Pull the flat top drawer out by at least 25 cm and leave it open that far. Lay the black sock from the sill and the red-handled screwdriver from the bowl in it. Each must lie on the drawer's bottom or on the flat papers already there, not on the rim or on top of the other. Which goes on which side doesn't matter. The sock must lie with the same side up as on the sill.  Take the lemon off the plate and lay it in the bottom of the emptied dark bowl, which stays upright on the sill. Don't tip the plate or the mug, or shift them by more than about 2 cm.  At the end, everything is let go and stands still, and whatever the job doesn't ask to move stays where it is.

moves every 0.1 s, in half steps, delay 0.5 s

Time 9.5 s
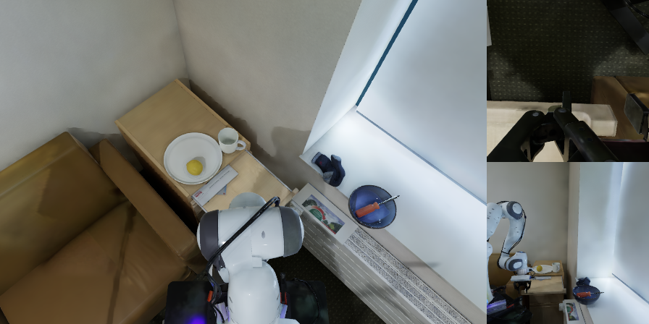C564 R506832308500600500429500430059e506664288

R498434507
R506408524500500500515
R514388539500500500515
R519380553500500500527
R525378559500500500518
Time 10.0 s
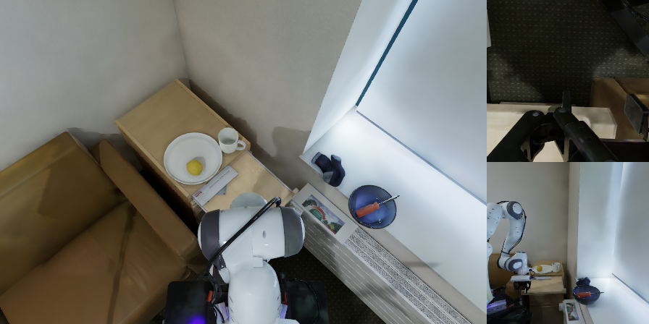C564 R507832307500600500429500430059e507663287

R518410543500500500516
R509444527500502500507
R498476510
R490496501
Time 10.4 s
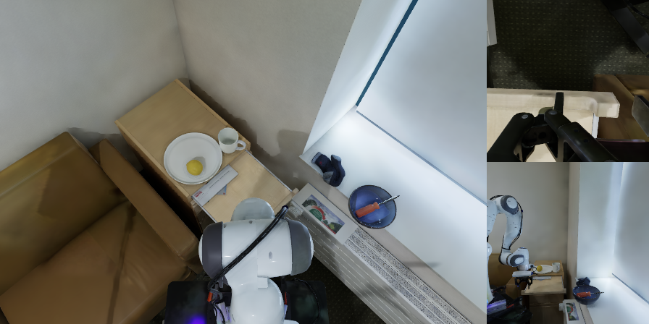C564 R508822312500600499429500430073e509656277

R487502498
R489502500
R490502501
R494502503
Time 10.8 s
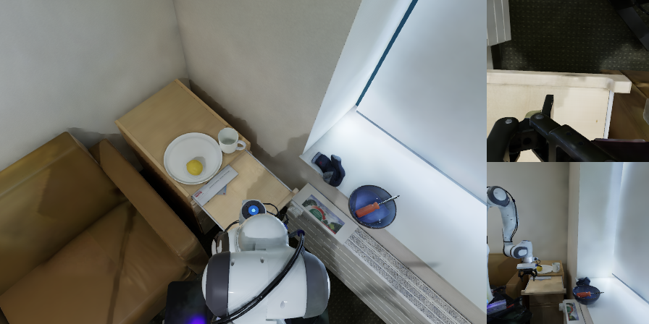C564 R512809318501600500429501429089e512648262

R498502504
R501502504
R501502504
R501502504
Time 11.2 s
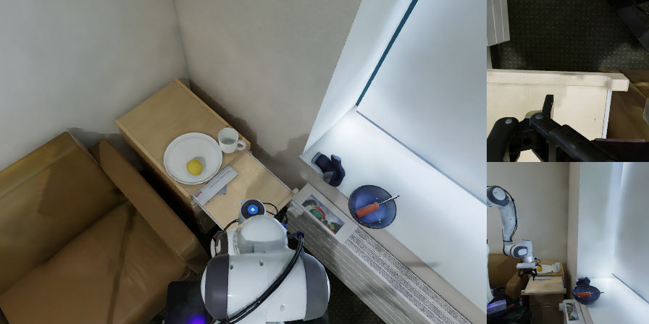C564 R511809318501600500429500430089e512647261

R501502504
hold
hold
hold
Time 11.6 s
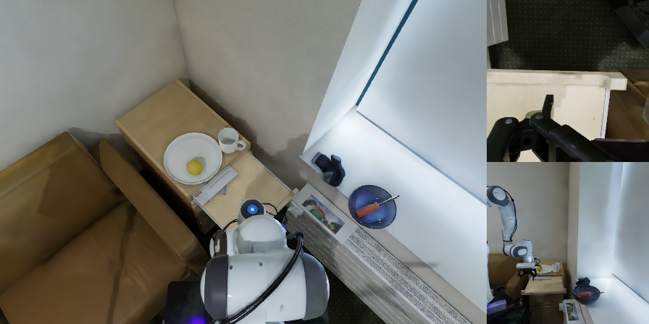C564 R510809318500600499429500430089e512647261

R504502507e503502506
R515498527500510500500e505504512
R529494558500522500500e511508520
R549488591500536500500e517514533
R572484622500550500500e525520545
R598478644500562500500e535528558
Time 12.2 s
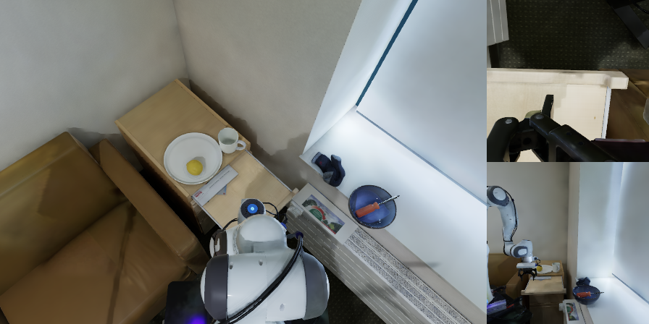C564 R510809318500600499429500430089e512647261

R624476658500572500500e544534565
R648472663499578499500e553542571
R671468661497584500500e559548576
R685466653497586500500e564554575
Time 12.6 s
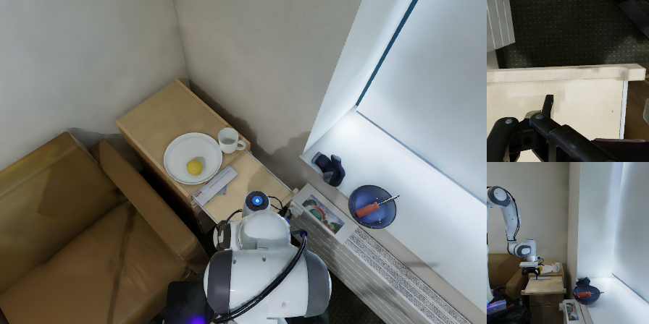C564 R515807326500600500422500438089e514648263

R697462639497588500500e569558572
R699462621497586500500e571560565
R697462601497582500500e571562559
R687464581497576500500e569560551
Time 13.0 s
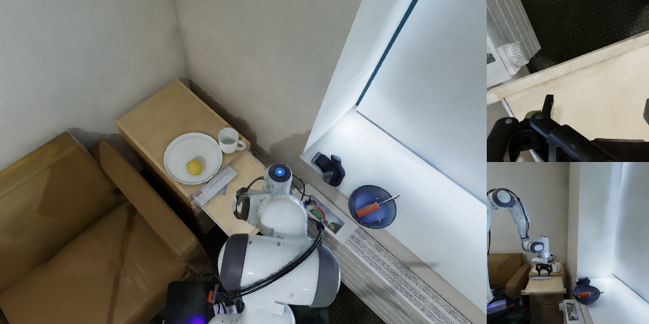C564 R533801348500600501405500468089e520652269

R669466562499568499500e562558543
R644472546499560499500e554552537
R613480534499548499500e541544530
R575490525497534500500e529534525
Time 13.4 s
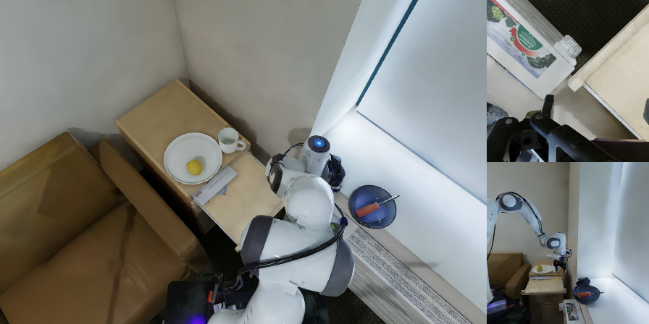C564 R563792367500600500400500510089e529658277

R542500519497522500500e516526520
R518506513499514499500
R508510509499510499500
R504508504497508497500
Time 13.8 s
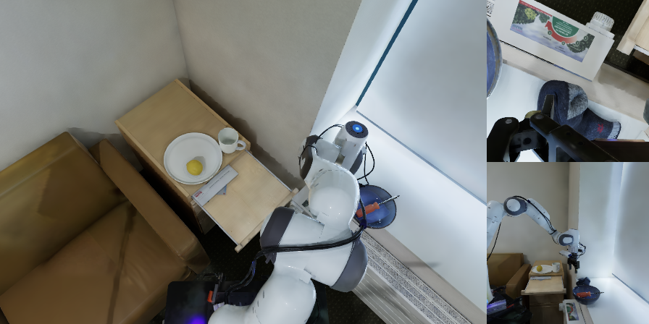C564 R589785374500600500409499541089e538664281

R503508503497506497500
R503506503497506497500
R504506502
R503504500
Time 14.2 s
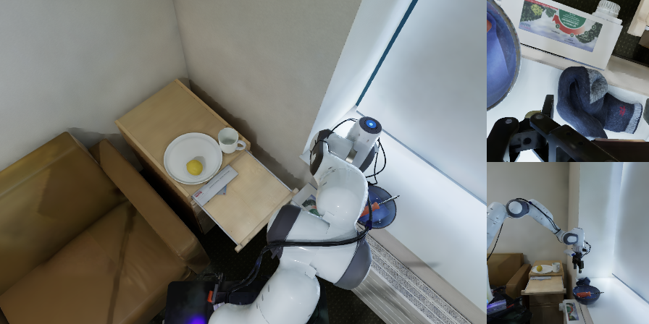C564 R595784376499600501413499549089e541667283

R504502499
R504500499
R503498497
R503498497
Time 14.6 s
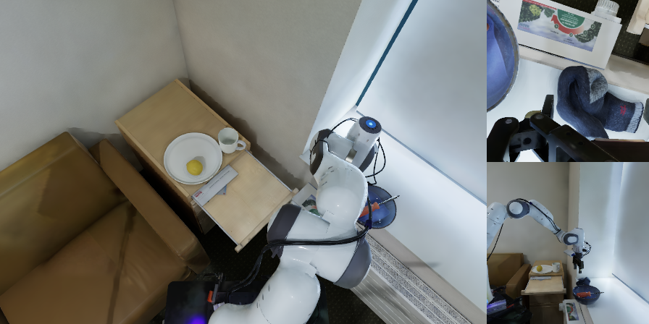C564 R595784377499600500414499551089e541667283

R503500497
hold
hold
hold
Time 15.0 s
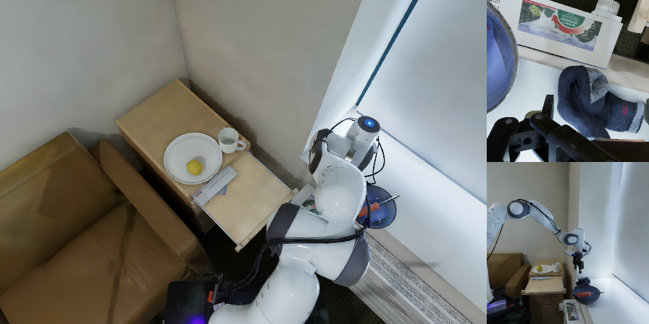C564 R595785377499600500415500552089e541668284

hold
hold
R499530496
R497560491
R496576490
